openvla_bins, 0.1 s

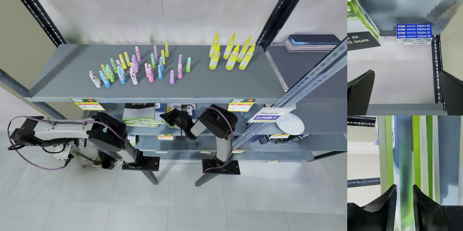R -70 5 915, -66 -48 58, 33 51 80, 21. L -461 58 692, -2 5 100, -100 -2 -2, 87. Camera 859, 1 -53 -85

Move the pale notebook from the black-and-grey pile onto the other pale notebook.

128 128 128 128 129 129 2 128 128 128 128 128 128 255
